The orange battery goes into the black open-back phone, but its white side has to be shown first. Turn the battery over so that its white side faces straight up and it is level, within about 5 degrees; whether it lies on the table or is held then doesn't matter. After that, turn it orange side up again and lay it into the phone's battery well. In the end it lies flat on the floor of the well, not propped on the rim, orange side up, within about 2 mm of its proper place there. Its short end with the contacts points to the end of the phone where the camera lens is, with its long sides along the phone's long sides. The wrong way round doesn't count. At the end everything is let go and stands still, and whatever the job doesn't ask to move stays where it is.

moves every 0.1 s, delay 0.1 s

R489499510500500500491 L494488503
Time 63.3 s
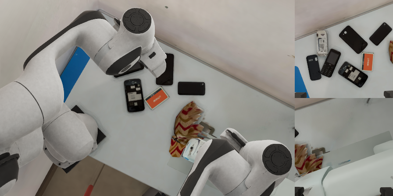C581 R572770248500600501570501429079e491685165 L492771327499600500568501427078e409683249

R479499521500501500491 L487476506
R478499522 L486476506
R472498527 L480470508
R470498529 L476468508
R466498533500503501500 L474464509
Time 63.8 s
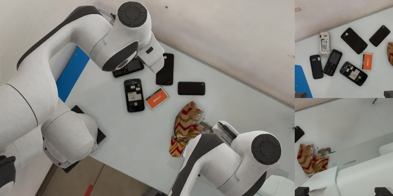C581 R564769257501600501571500429068e491685165 L489762330500600500569500427078e407685246

R474499525500503501500 L479473507
R474500527499503502500 L478472507
R473501529499504502500 L477471507
R468501534499504502500 L475467509
R475501527499503502500 L479474507
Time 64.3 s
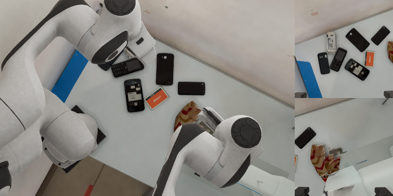C581 R554768265502600501569500428068e491684166 L483752332500600500569500427078e404687243

R474501528499503502500 L479473507
R472501530499503503500 L479473507
R468501535499503503500 L477469508
R474502528499503502500 L481476506
R473502530499503502500 L483479505
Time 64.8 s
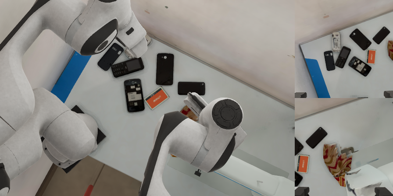C581 R544768275502600501569499427068e493683170 L478742335501600500569500427078e403689241

R472502531499503502500 L484483504
R468501536499503502500 L484483505
R475502529500503502500 L486488504
R475502530500503503500 L489492502
R476503528500503503500 L491497501
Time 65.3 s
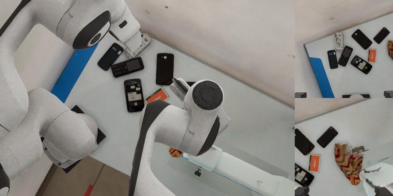C581 R534767284502600500568499426068e496681175 L475737337501600500569500427078e402689241

R476502529500503503500 L492499500
R477503527500503502500 L492499500
R481503523500503502500 L492499500
R484503520500502502500 L494499500
R487503517 L496499500
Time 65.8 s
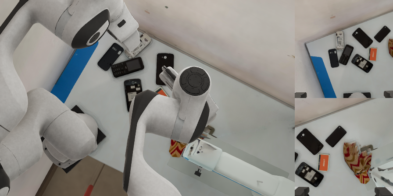C581 R527766291501600500567499425068e498680180 L474736337499600500568500427078e403689241

R489503515 L498500500
R490503514
R490503513500503502500
R490503513500503501500
R490504513
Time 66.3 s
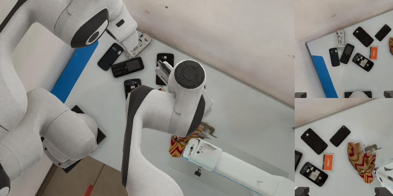C581 R524766295501600500566499425068e499679182 L473736337499600500568501426078e403689240

R492504510
R495504508
R497504506
R498503506
R498503505
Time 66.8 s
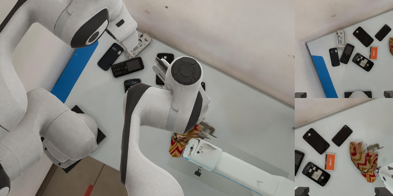C581 R523766296500600500566499424068e499679184 L473736337499600500568501426078e403689240

R498503505
R498502503
R499501502
hold
hold
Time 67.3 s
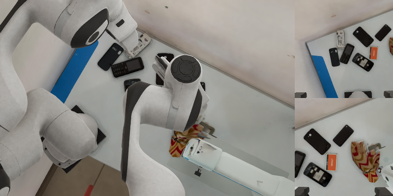C581 R522767298500600500565500424068e501679186 L473736337499600500568501426078e403689240

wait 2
R499505502500500501500e504499503
R496519509501500502500e515497513
R491542518502501504500e529496531
R485570524501503505500e540498552
R479598524499504504500e542503574
R474618518497504502500e535512590
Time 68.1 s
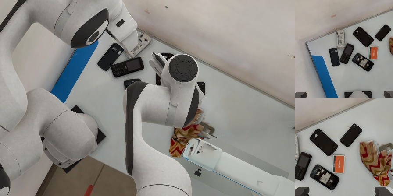C581 R517780304496600504563506422068e507679196 L473736337499600500568501426078e403689240

R472626509496503499500e521521597
R475620500496502497500e506528592
R482601493497501495500e494529577
R491570493498500495500e490524553
R499537495499500496500e493514528
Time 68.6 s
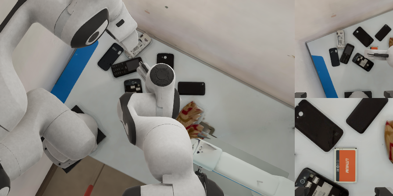C581 R506822304497600499560501420068e513685223 L473736337499600500568501426078e403689240

R505513499
R507499502
R507494503
R506495502
R505496501
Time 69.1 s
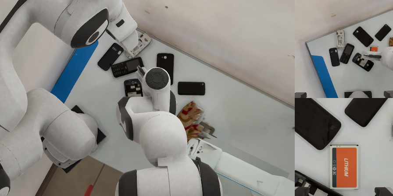C581 R506826304499600499560500420068e512688230 L473736336499600499568501426078e403689240

R504496499
R503497499
R501497498
R500498498
R500499497
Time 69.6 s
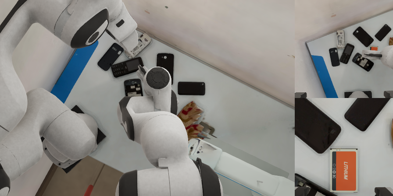C581 R507826305499600500560500420068e512688229 L473736336499600500568501426078e403689240

R500500497
R500500497
R500500497
R500500497
R500500498
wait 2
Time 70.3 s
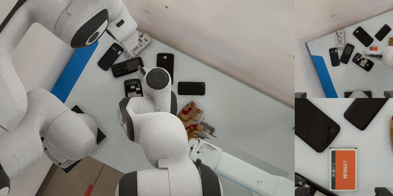C581 R507826304499600500560500420068e512689230 L473736336499600500568501426078e403689240

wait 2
R500512501e499506510
R501539503e498521533
R501567503e497538555
R501576503e497545562
R501563505e497539552
R501542509
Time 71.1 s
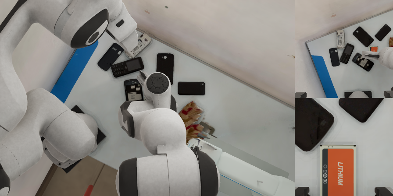C581 R508840301500600498560499420068e511693237 L473736336499600500568501426078e403689240

R500522514
R500510515
R500506513
R500506509
R500507504
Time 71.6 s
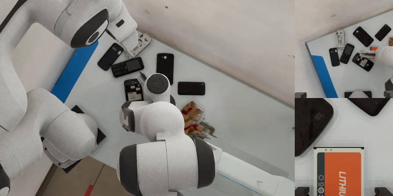C581 R508844304500600499560500420068e511698244 L473736336499600500568501426078e403689240

R500506501
R500504500
hold
hold
hold
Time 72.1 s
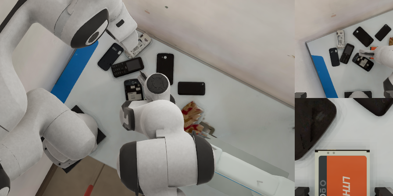C581 R508846305500600499560500420068e511700245 L473736337499600500568501426078e403689240

R500499500500500500481
R500499500500500500481
R500500499500500500492
hold
hold
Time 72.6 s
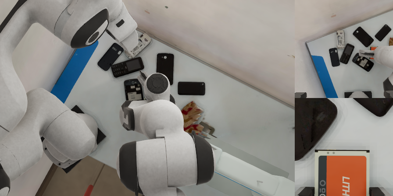C581 R508846305500600500560500420054e511700245 L473736337499600500568501426078e403689240

hold
R500490499500500500506
R500480499
R500462499
R500446498
R500451495
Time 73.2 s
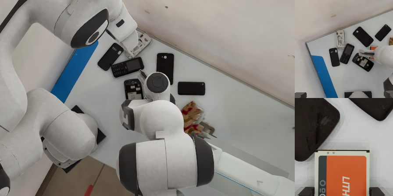C581 R508841307500600501560501420054e511698242 L473736337499600500568501426078e403689240

R500462491
R501477488
R501488486
R501493490
R501495495
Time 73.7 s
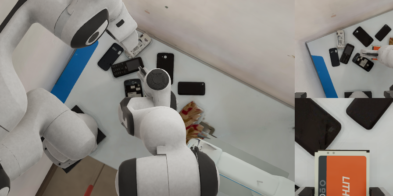C581 R508833305500600500560500420054e511692235 L473736337499600500568501426078e403689240

R500496499
R500498502
R500499502
R500500502
R500501502
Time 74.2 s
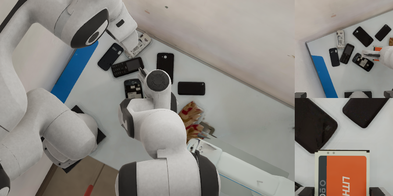C581 R508832304500600500560500420054e511690233 L473736337499600500568501426078e403689240

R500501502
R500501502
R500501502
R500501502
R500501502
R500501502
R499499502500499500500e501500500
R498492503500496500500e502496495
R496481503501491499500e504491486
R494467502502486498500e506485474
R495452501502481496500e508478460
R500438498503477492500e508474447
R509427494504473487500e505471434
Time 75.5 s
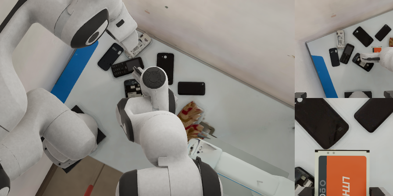C581 R505822306502600501573499432040e512687225 L473736337499600500568501426078e403689240

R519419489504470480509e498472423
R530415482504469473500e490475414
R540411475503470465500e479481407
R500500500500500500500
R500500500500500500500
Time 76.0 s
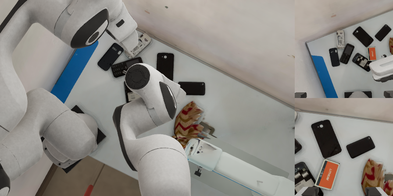C581 R512792305527596510589479459048e512679206 L473736337499600500568501427078e403689240

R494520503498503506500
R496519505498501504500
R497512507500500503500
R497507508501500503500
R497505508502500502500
